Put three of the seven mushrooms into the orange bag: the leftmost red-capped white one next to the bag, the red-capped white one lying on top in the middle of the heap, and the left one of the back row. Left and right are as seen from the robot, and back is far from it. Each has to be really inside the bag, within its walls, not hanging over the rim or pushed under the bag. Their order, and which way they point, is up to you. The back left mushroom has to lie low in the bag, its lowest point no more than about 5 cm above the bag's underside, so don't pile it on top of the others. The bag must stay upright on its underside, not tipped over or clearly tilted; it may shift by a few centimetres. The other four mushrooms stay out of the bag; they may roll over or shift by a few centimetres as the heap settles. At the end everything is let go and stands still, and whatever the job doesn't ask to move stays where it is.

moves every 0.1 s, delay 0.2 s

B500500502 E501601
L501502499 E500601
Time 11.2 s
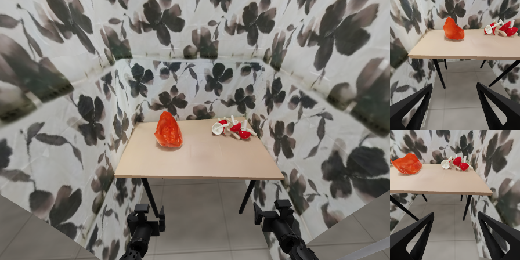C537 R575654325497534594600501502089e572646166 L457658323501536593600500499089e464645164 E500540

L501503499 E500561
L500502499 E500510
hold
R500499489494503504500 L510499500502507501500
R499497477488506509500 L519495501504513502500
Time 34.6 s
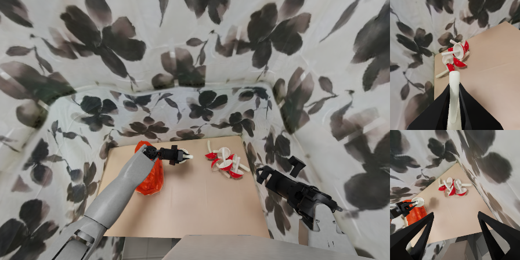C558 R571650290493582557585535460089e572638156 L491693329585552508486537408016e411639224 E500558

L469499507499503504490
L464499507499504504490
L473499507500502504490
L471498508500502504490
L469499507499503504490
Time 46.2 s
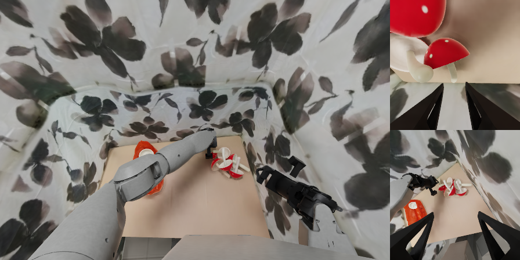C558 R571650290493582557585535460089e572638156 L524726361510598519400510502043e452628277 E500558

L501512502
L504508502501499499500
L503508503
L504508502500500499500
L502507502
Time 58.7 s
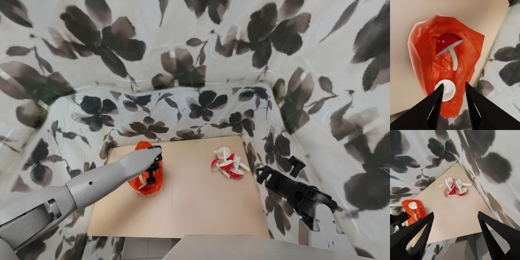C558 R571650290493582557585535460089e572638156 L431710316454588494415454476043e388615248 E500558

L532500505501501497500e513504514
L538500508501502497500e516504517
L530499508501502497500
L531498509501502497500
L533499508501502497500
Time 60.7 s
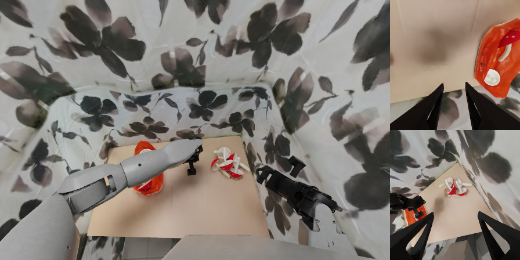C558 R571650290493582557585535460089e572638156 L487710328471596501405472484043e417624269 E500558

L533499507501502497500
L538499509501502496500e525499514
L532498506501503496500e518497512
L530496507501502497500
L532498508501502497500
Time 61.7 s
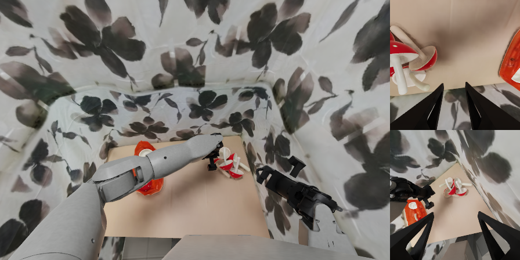C558 R571650290493582557585535460089e572638156 L517709334483598505402483489043e437626276 E500558

L530498505501502497500
L531497505501502497500
L533498506501502497500
L532500508
L531498505500502498500
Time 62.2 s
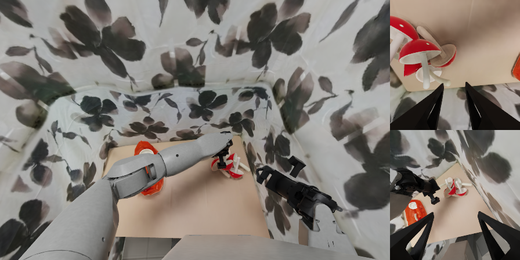C558 R571650290493582557585535460089e572638156 L531709337488599506401488490043e448626279 E500558

L526500504500502498500
L520503503501502498500
L515505503
L512505502
L510504501
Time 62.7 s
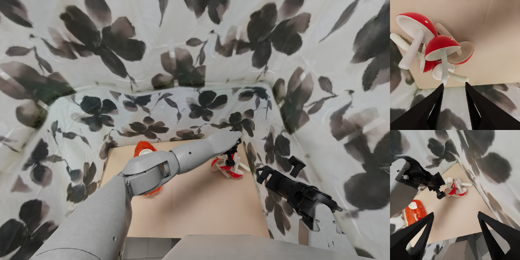C558 R571650290493582557585535460089e572638156 L543709340491599507401492492043e458626280 E500558

L512502501
L511501501
L510502501500501499500
L509502501
L507502500
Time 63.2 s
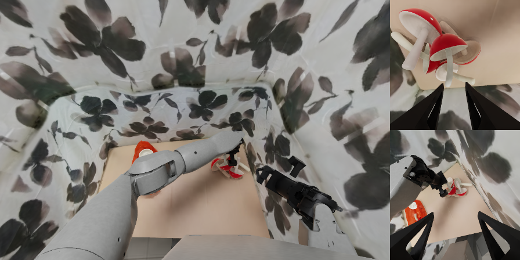C558 R571650290493582557585535460089e572638156 L546711341491599507401492492043e463625281 E500558

L504500500
L503500499
L502500499
hold
hold
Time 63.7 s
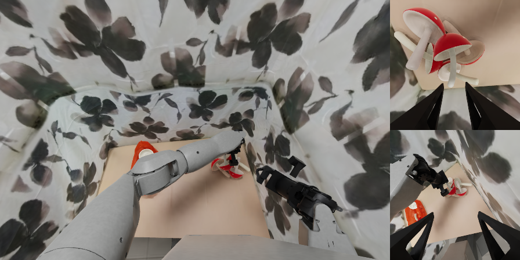C558 R571650290493582557585535460089e572638156 L548712341492599507401492492043e465625281 E500558

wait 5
L500510501499502499500
L500518501
L497520500498502500500
L499511499
L500509500
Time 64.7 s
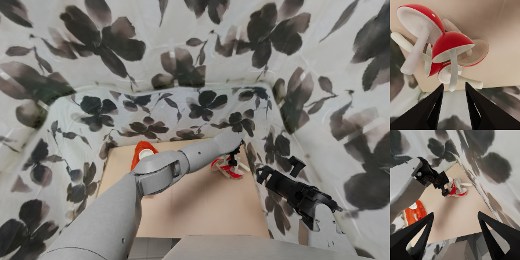C558 R571650290493582557585535460089e572638156 L548716342493600507400493495043e467625280 E500558

L500510500
L501510499
L500508498
L500508498
L500508498
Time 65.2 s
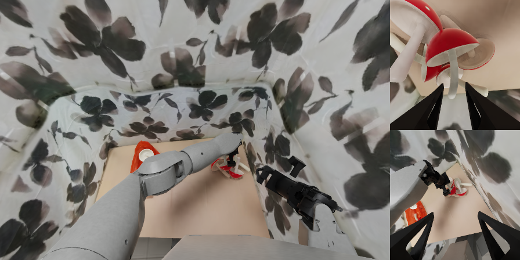C558 R571650290493582557585535460089e572638156 L548721343493600506400494496043e470625280 E500558

L500509498
L501506498
L501503497499500500460
L501501498499501500460
L500501498499500500471
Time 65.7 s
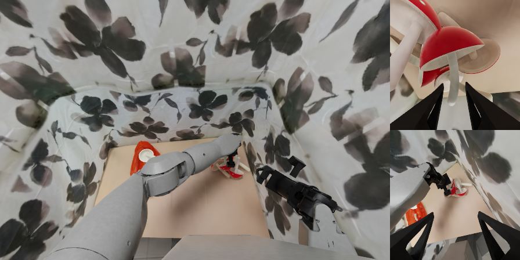C558 R571650290493582557585535460089e572638156 L548724343493600506400493496036e472626279 E500558

L500500499500500500486
L501499499500500500486
L500500499500500500486
hold
hold
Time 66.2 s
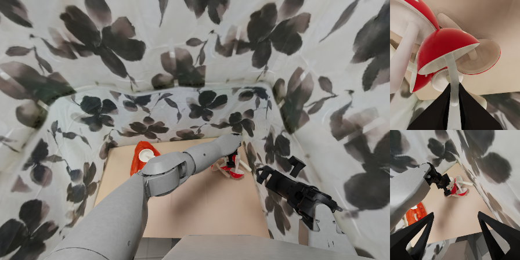C558 R571650290493582557585535460089e572638156 L548724343493600505400493497015e472626279 E500558

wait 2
L494492499
L490486499500498500490
L484479499
L478476500
L473473500
L475470500
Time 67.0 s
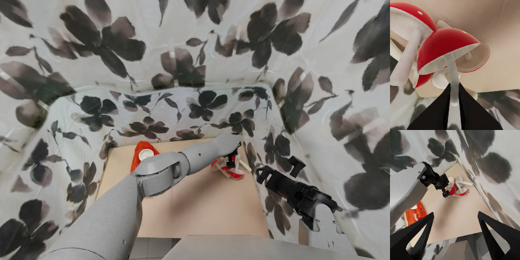C558 R571650290493582557585535460089e572638156 L545719341493600505400493496015e466626280 E500558

L479472500
L481476501
L484479502
L486480502
L492487503
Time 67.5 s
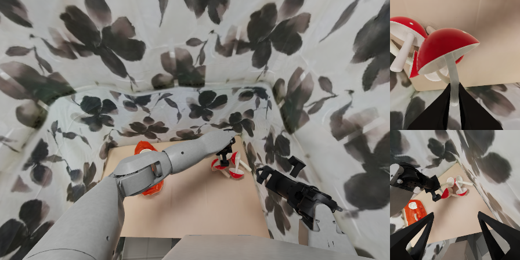C558 R571650290493582557585535460089e572638156 L535708339492600505400493496015e451625280 E500558

L497494503
L499497503
L500497502
L500497502
L500497502
L500498502
L500498502
hold
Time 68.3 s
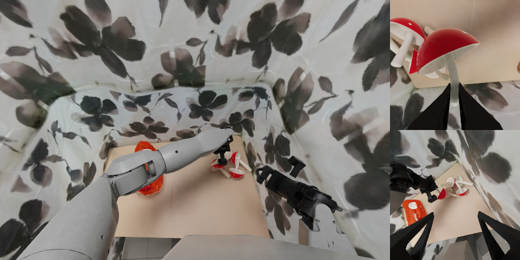C558 R571650290493582557585535460089e572638156 L533704339493600505400493496015e447625280 E500558

hold
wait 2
L485499499500499501490
L470498498500497501490
L467500499500497502490
L461502500500496503490
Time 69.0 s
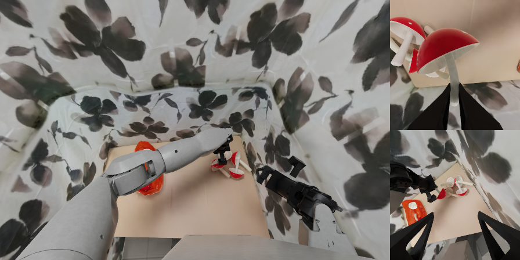C558 R571650290493582557585535460089e572638156 L531703339493600505400493495015e445624280 E500558

L462502497499496502490
L461500495499495502490
L470501497500496502490
L469501498500496502490
L466501497500496502490
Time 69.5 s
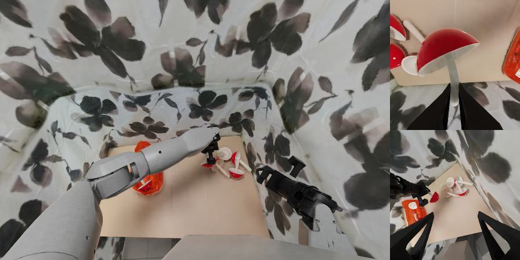C558 R571650290493582557585535460089e572638156 L514702340489599505401490488015e432623278 E500558

L462499496500495502490
L468501497500496502490
L467501497500495503490
L465501496500494503490
L463499495499494502490
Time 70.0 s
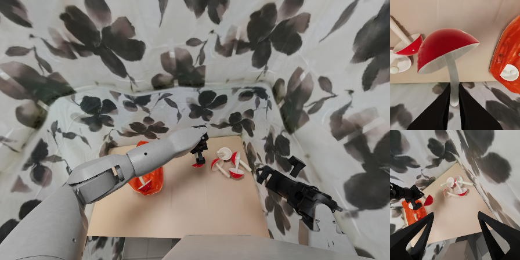C558 R571650290493582557585535460089e572638156 L499702340486599505403487481015e422621275 E500558

L470500497499496502490
L467501498500495503490
L465500497500494503490
L461499496500494503490
L469500497500495502490
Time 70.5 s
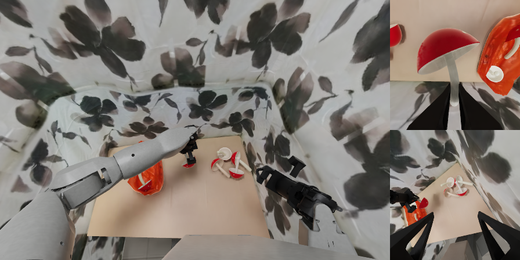C558 R571650290493582557585535460089e572638156 L485701339482598503405484472015e413619271 E500558

L468501497500495502490
L465500496500494503490
L462500495500494503490
L469500496500495502490
L468500497499495502490
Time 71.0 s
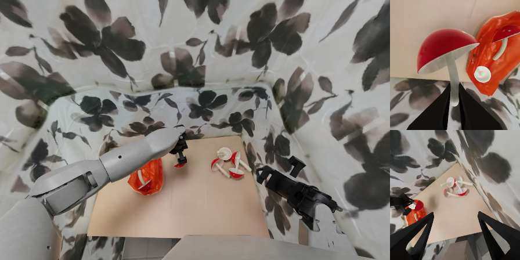C558 R571650290493582557585535460089e572638156 L470700339479598502409481464015e405616267 E500558

L466500496499495503490
L462499496500494503490
L470500496500495502490
L468500496500495502490
L465500496500495503490
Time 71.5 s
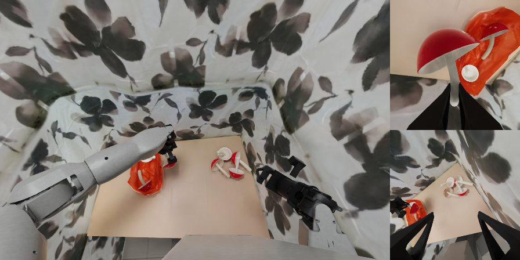C558 R571650290493582557585535460089e572638156 L454700338475597500413477456015e397613263 E500558

L462499496500494503490
L470500496500495502490
L469501497500496502490
L466502496500496502490
L461502495499495502490
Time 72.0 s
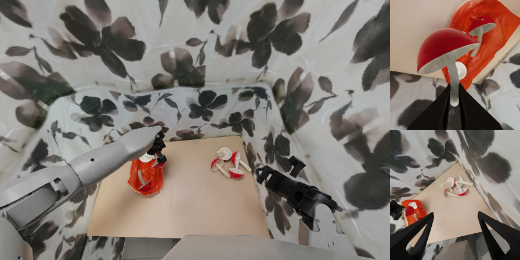C558 R571650290493582557585535460089e572638156 L440699338471596498418474449015e391609259 E500558

L469501496499496502490
L470510497500496502490
L472519497500496502490
L470525495499496502490
L478517495499497502490
